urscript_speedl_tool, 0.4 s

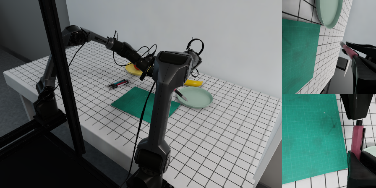R 151 544 867, -26 83 49, 68 -20 71, 13. L 96 520 906, 80 44 -42, 44 -89 -8, 0. Camera 668, 1 56 83, 100 -1 0

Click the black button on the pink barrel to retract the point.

speedl(in_tool([-0.005, 0.004, -0.001, 0.00, 0.00, 0.00]), a=5) # right
rq_move(255) # right
speedl(in_tool([0.001, -0.001, -0.001, 0.00, 0.00, 0.00]), a=5) # left
rq_move(255) # left
